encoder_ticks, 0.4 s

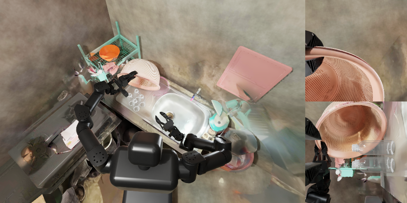R joints -54 -62 103 -115 135 33 27, 426 -57 197, 73 68 1, -68 73 0, 41. L joints -84 43 -93 -55 -13 -34 20, 701 142 360, 66 -75 5, 7 -1 -100, 11. Camera -122 -47 1397, 49 3 -87, 7 -100 0
1436,1345,3217,734,3583,2424,2361,41,1090,2534,995,1424,1901,1663,2271,11

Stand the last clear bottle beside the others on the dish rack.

1436,1344,3217,734,3584,2424,2361,41,1156,2701,989,1141,1838,1801,2353,9
